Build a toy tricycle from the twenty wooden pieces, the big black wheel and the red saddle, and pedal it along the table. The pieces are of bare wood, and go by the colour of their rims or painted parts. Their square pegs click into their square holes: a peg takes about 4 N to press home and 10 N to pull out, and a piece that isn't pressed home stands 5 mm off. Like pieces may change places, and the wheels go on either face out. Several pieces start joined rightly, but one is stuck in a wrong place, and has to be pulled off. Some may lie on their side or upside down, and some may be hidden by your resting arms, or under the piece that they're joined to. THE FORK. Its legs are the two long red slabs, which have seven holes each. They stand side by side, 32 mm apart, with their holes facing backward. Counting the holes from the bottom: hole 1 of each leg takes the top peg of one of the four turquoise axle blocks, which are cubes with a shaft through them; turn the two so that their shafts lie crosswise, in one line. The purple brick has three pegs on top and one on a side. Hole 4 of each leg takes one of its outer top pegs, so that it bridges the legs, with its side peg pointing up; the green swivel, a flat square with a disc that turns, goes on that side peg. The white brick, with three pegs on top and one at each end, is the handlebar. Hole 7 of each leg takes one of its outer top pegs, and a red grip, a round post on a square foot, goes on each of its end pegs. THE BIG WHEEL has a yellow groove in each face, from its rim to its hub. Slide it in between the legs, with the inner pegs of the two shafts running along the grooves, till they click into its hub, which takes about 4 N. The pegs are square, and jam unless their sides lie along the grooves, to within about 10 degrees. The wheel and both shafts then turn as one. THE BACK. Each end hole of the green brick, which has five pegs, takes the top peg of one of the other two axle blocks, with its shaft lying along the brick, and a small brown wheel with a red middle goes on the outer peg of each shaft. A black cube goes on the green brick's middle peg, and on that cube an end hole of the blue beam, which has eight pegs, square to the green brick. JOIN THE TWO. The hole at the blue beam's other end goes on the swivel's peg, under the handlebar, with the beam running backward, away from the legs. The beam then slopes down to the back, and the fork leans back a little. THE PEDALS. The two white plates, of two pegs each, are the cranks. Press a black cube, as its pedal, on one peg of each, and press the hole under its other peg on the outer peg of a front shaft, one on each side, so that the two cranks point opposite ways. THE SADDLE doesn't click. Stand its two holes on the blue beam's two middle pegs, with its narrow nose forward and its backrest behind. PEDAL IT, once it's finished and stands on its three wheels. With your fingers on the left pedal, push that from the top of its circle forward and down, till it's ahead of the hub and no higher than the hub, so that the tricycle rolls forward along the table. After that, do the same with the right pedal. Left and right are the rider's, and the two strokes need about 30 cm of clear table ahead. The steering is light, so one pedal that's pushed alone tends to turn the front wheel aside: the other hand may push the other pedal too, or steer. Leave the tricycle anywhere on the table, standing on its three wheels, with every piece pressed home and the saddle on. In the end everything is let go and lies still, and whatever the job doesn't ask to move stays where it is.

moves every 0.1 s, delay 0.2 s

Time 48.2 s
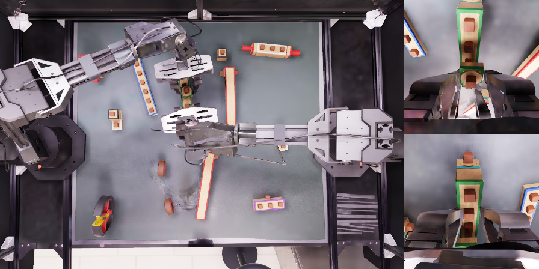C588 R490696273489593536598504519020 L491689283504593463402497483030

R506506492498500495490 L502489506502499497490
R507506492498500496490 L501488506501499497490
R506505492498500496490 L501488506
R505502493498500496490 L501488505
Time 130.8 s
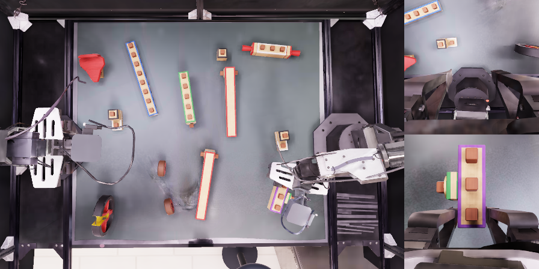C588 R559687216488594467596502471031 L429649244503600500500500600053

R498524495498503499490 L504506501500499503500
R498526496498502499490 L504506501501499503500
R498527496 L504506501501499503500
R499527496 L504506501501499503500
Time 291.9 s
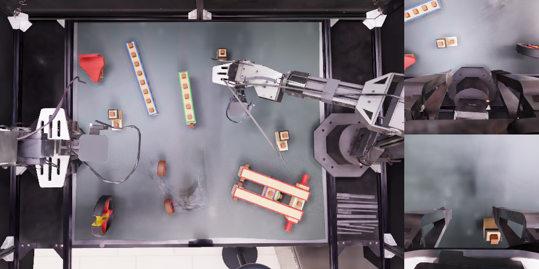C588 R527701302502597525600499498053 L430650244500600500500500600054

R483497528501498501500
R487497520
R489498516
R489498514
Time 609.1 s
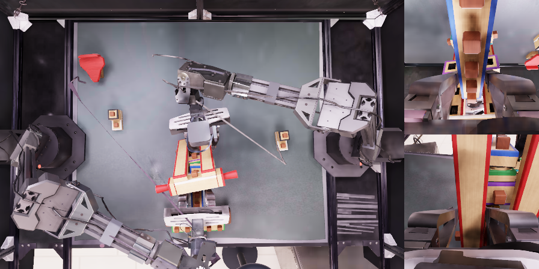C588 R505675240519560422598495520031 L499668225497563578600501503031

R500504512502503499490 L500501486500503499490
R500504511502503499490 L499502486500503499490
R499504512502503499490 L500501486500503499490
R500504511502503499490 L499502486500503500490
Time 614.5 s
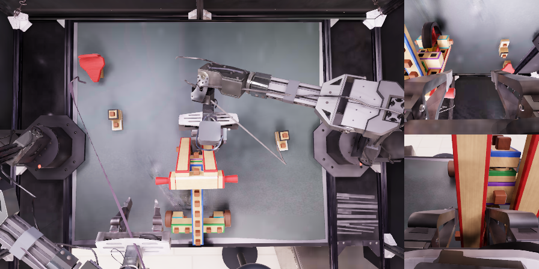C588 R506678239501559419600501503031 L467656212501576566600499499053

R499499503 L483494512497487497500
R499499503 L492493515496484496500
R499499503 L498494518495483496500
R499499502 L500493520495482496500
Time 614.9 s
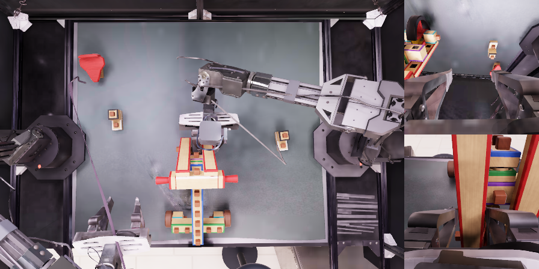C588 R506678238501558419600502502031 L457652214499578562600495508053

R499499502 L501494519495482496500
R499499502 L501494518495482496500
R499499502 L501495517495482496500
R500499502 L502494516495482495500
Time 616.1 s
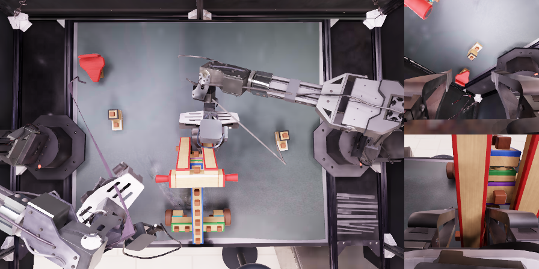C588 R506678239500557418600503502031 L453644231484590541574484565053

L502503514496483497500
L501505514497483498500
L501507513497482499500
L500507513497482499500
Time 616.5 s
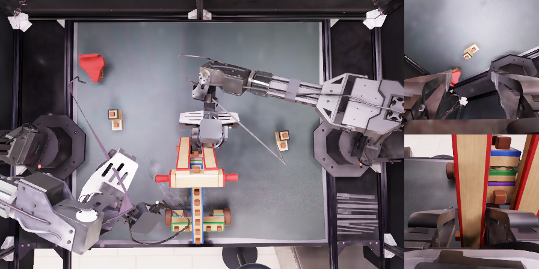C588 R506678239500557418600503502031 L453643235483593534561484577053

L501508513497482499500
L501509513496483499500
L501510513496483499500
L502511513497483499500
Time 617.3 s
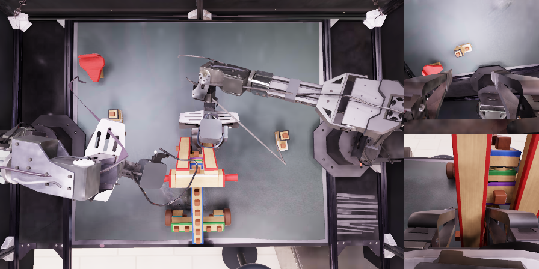C588 R506678239500557418600503502031 L451645244480596517523487597053

L502515512496483500500
L502516512496482500500
L502516512496481500500
L502517511496482501500
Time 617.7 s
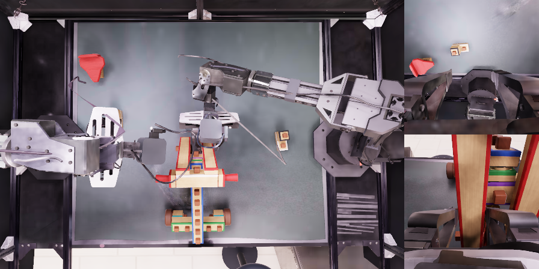C588 R506677239500557418600503502031 L450647248480598510503491600053

L502518511496482501500
L501518511497482502500
L501518511497481501500
L501520511496481502500
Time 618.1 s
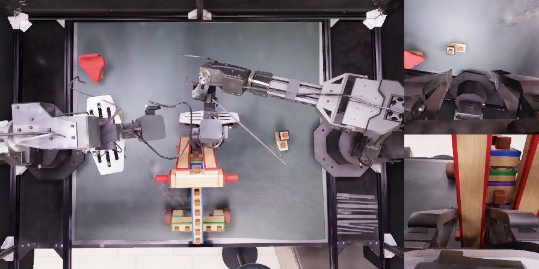C588 R506677239500557418600503502031 L449651251481598502482495598053

L501520511496481502500
L501521511496481502500
L501522510496481502500
L501523510495481502500
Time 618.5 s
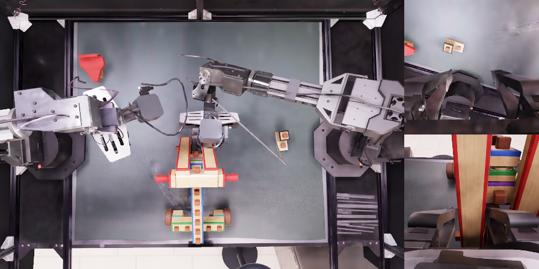C588 R506677239500557418600503502031 L448655254482598495461498592053

L500523510495481502500
L499524510495480502500
L499524510496480502500
L499525510496480503500
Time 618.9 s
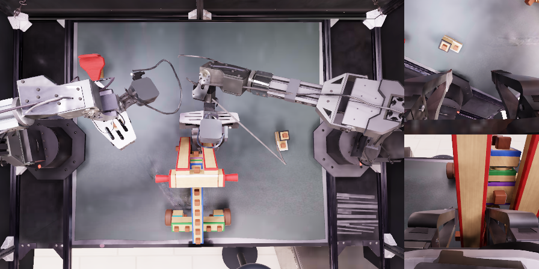C588 R506677239500557418600503502031 L448661257485598487442502582053

L498525510495479503500
L497526509495479503500
L497527509495479503500
L497527509495479504500
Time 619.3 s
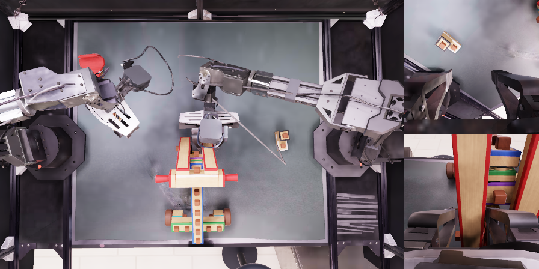C588 R506677239500557418600503502031 L446668260488597480425504566053

L496528508494479504500
L494530508494478504500
L493531507494478505500
L493531507494478505500
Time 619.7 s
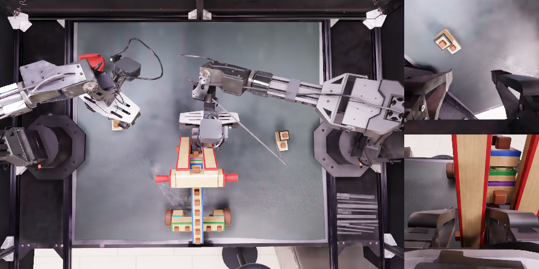C588 R506677239500557418600503502031 L445675262493596474411506546053

L493531506494478505500
L493529505494479505500
L494525503495485505500
L494522502495487505500
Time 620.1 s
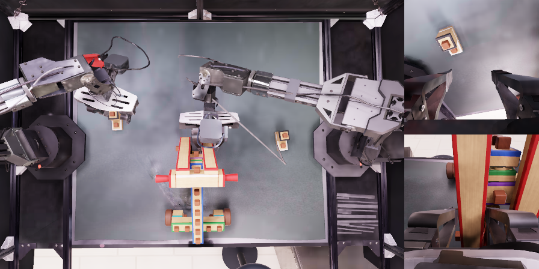C588 R506677239500557418600503502031 L442682264499595469403506522053

L494520502496489505500
L495519502496489505500
L495518502496490505500
L495517501495491504500
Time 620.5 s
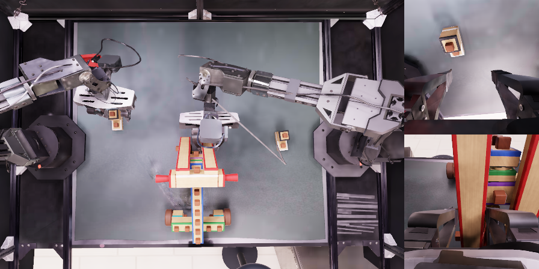C588 R506677239500557418600503502031 L440687265501594467400504508053

L495517501496492504500
L495517501496491505500
L496515501496493505500
L497512501496495504500
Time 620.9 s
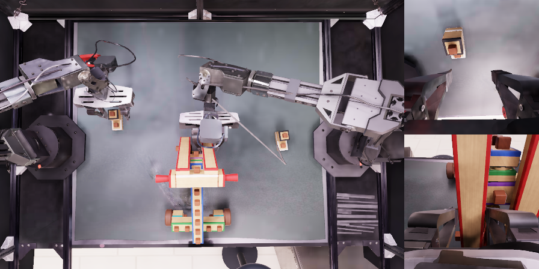C588 R506677239500557418600503502031 L439690265503594465400503500053

L497509501497497503500
L497509500497498503500
L498509500497498503500
L498508500497498503500
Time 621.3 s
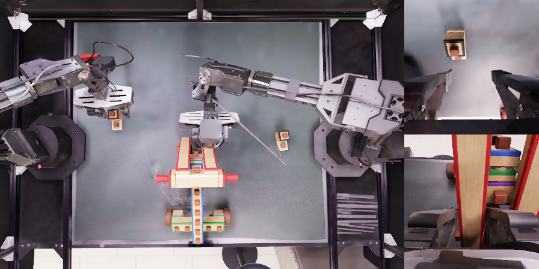C588 R506677239500557418600503502031 L439691265504594465400502496053

L499508500497498503500
L499508500497498503500
L498508500497498503500
L498508501497498503500
L498508500497498503500
L498508500497498503500
L498508500497498503500
L499508500497498503500
L498508500497498503500
L498508500497498503500
L498508500497498503500
L499508500497498503500
L498508500497498503500
L498508500497498503500
L498508500497498503500
L498508500497498503500
L498508500497498503500
L498508500497498503500
L498508500497498503500
L498508500497498503500
R500503500 L498508500497498503500
R499505500 L498508500497498503500
R499506500 L498508500497498503500
R500509500 L498508500497499503500
R500510500 L498508500497498503500
R500512500 L498508500497498503500
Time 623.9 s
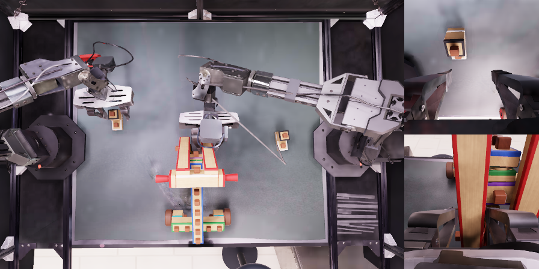C588 R506678239499557418600504502031 L439691265504593465400503496053

R501513500 L498508500497498503500
R501514500 L498508500497498503500
R501516500 L498508500497498503500
R501516500 L498508500497498503500
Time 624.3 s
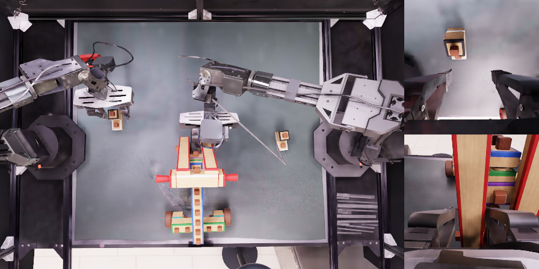C588 R506679239499557418600505502031 L439691265504593465400503496053

R501514501 L498508500497499503500
R501512500 L498508500497498503500
R501511501 L498508500497498503500
R502512501 L498508500497498503500
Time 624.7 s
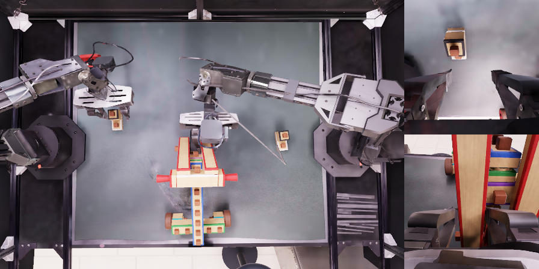C588 R506680239498557418600505502031 L439691265504593465400503496053

R502511501 L499508501497498503500
R501512500 L498508500497499503500
R502512501 L498508500497499503500
R502511501 L498508500497498503500
R502512501 L498508500497498503500
R502512501 L499508500497498503500
R501511501 L498508500497498503500
R502512501 L498508501497498503500
R502512501 L498508500497498503500
R502512501 L498508500497499503500
R502512501 L498508500497499503500
R502512501 L499508501498498503500
R502512501 L498508500497498503500
R502512501 L498508500497499503500
R502512502 L498508499497499503500
R501511501 L498508500497498504500
R501511501 L498508500497498503500
R502512501 L498508500497499503500
R501511501 L498508500497499503500
R501512501 L498508500497498503500
R502512501 L498508500497498503500
R502512501 L492509500497498503500
R502512501 L486509500497498503500
R502512501 L482515500497498503500
R502512501 L483520500498498503500
R502512501 L487520500498498503500
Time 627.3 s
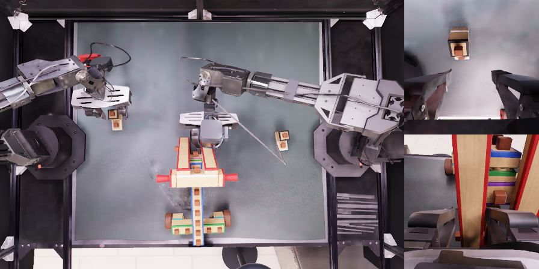C588 R506680239498557418600505502031 L437692265504593464400502495053

R502512501 L493519499498498502500
R502512501 L496519499498499502500
R502512502 L498519499497499502500
R502512501 L498519499497499503500
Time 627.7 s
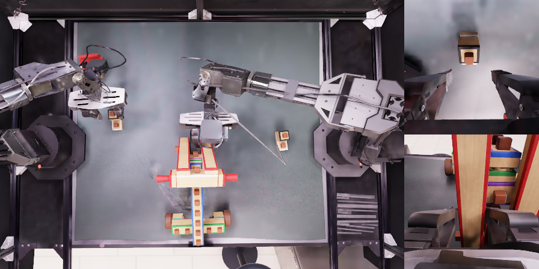C588 R506680239498557418600505502031 L433696265504594465400502494053

R502511501 L497518498497498503500
R502511502 L497515498497498503500
R502511501 L497514497497499503500
R502511502 L497515496497499503500
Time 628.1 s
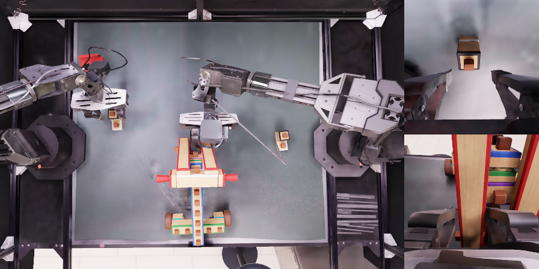C588 R505680239498557418600506501031 L433700265505594465400503494053

R502511501 L497515496496500503500
R502511501501500497490 L497513496496500503500
R502511502501500497490 L497510497497500503500
R503511502501500497490 L497509497497499503500
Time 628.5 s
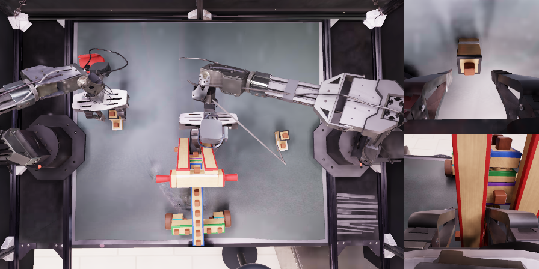C588 R505680239498556417600506501031 L433702265505594465400503493053

R502510502 L497508497497499503500
R502511502501500497490 L497508497497499503500
R502511502501500497490 L497508497497499503500
R502511502501500497490 L497508497497499503500
R502510502502500498490 L497508497497499503500
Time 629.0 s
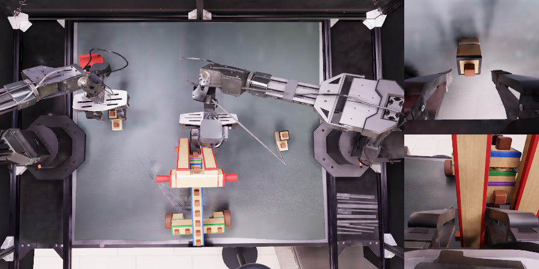C588 R505680238498556417600505501031 L433702265505594465400503493053

R502510502502500498490 L497508497497499503500
R502511503502500497490 L497507497497499503500
R502510503 L498507497497499503500
R502511502 L497507497497499503500
R502510503 L497507497497500503500
R502510503 L498507497497500503500
R502510503 L497507497497499503500
R502510502 L498507497497499503500
R502511503 L498507497497499503500
R502510503 L497507497497499503500
R502510502 L497507497497499503500
R502510503 L497507497497500503500
R502510503 L497508498497499503500
R502510503 L497507497497499503500
R502510502 L497507497497499503500
R502510503 L497507497497500503500
R502511502 L497507497497500503500
R502510503 L498509497497499503500
R502510503 L498511496497499503500
R502510503 L498513495497499503500
R502511502 L497515494497500503500
R502510503 L497516493497500504500
R502510502 L497514494497500504500
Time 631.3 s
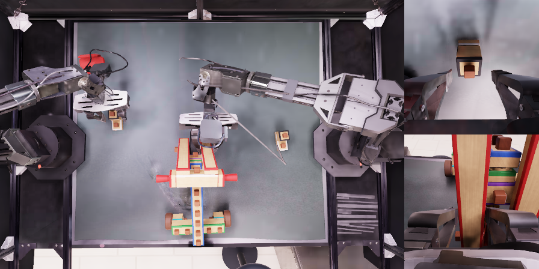C588 R505680238498556417600505501031 L433703265505594465400503493053

R502511503 L498514493496500503500
R502510503 L497515493496499503500
R502510502 L497515493497500503500
R502510502 L496514493497500503500
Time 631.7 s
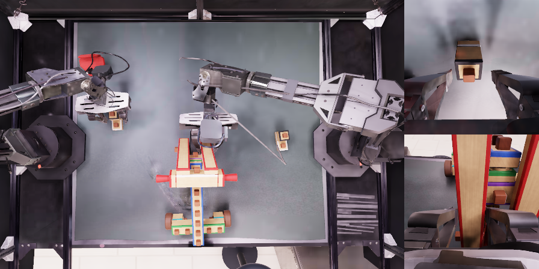C588 R505680238498556417600505501031 L433705264505594465400502493053

R502510503 L497515492497500503500
R502510503 L497516493497500503500
R502511502 L497516493497500503500
R502510502 L496514493497500503500
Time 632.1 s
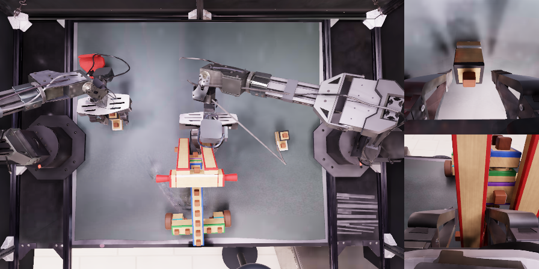C588 R505680238498556417600505501031 L433707263505594465400503493053

R502510502 L496512493497500503500
R502510503 L496512494497500504500
R502510503 L496511494496500504500
R502510503 L496510495496500503500
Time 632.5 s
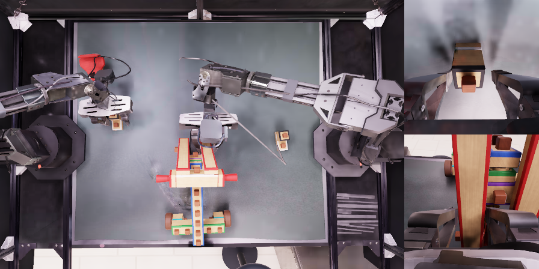C588 R505680238498556417600505501031 L434710262505594465400503492053

R502510502 L495509495497500503500
R502510503 L496508496497500503500
R502510503 L496508496497500503500
R502510503 L496508496497499503500
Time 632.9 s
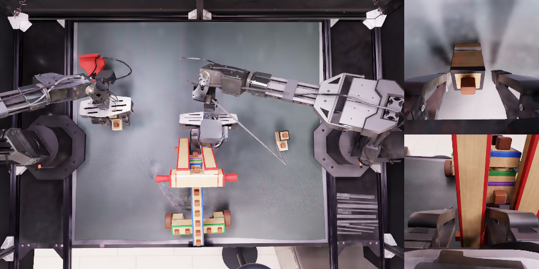C588 R505680238498556417600505501031 L434710262505593465400503493053

R502510502 L496508496497500504500
R502510502 L495508496497500504500
R502510502 L496508496497500503500
R502510503 L496507496497499503500
R502510502 L496507496497499503500
R502510502 L495507496497500503500
R502510502 L495507496497500504500
R502510503 L496507496497500503500
R502510503 L496507496497499503500
R502510502 L496507496497499503500
R502510502 L496508496497499503500
R502510502 L496507496497499503500
R502510502 L495507496497500504500
R502510503 L495507496497500504500
R502510502 L496507496497500503500
R502510502 L496507497497499503500
R502510503 L497507497497499503500
R502510503 L496507496497499503500
R502511502 L496508497497499503500
R502511502 L495509496497499503500
R502510502 L495510496497499503500
R502510503 L495511496498499503500
R502510502 L494511496497500504500
R502510502 L494510496497500504500
R502510503 L495509495497500503500
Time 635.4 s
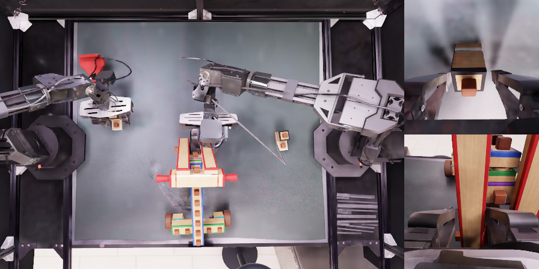C588 R505680239498556417600505501031 L433711261505594465400503493053

R502510503 L495508496497500503500
R502511502 L495508496497500503500
R502510502 L495508496497500503500
R502510503 L496507496497500503500
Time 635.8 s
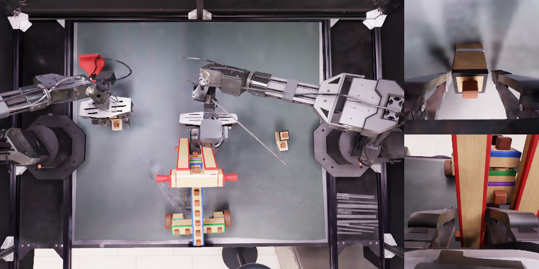C588 R505680239498556417600505501031 L433712261505594465400503493053

R502510502 L495508496497499503500
R502510502 L496508496497499503500
R502510502 L496507496497499503500
R502510503 L495507496497500504500
R502510502 L496507497497500503500
R502510502 L496507496497500503500
R502510503 L496508497497499503500
R502510502 L496507497498499503500
R502511502 L496508497497500503500
R502510502 L495507497497499504500
R502510502 L496507497497499503500
R502510502 L496507496497499503500
R502510502 L496507497497499503500
R502510502 L495507496497499504500
R502510503 L496507497497499503500
R502510502 L496507496497499503500
R502510502 L496507497497499503500
R502510502 L496507497497499503500
R502511502 L496507497497499503500
R502510502 L496507497497499503460
R502510502 L495507496497499504460
R502510503 L496507497497499503460
R502510503 L496507497498500503470
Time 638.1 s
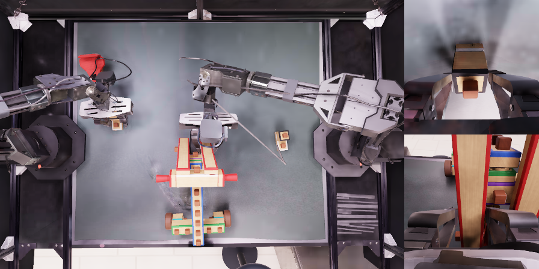C588 R505680239498556417600505501031 L433712261505593465400503493040

R502510503 L497506497498500503470
R502510502 L496507497498499503470
R502510503 L496507497498500503490
R502510502 L496507497498500503490
R502510502 L497506497498500503490
R502511503 L497507497498500503490
R502510502 L497507497498500503490
R502511502 L496507497498499503490
R502510502 L497506498498500503490
R502510503 L496506497498499503490
R502510502 L496502497498500503490
R502510502 L496497497498500503490
R502510502 L498486498499500502490
R502510502 L501475499500501500490
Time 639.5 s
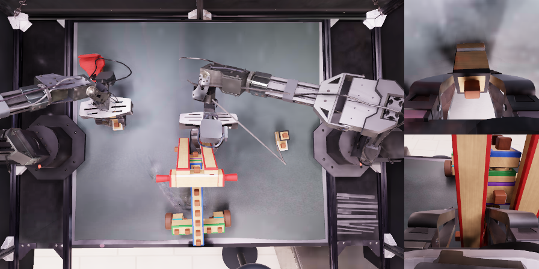C588 R505680239498556417600505501031 L433712261504593464400502493031

R502510502 L508478499503505495490
R502511502 L513486498505508492490
R502510502 L517495497507511490490
R502511503 L520500497508513488490
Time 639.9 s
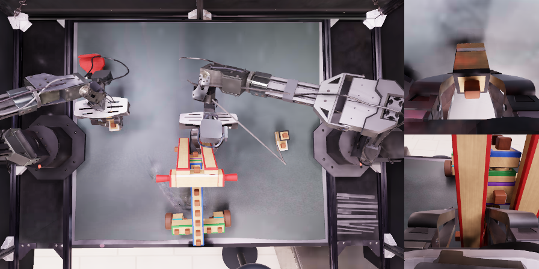C588 R505680239498556417600505501031 L433705260505594466400504496031

R502510502 L519503496509514488490
R502510503 L518504495509513488490
R502511502 L517505494509513489490
R502511502 L517505494509513489490
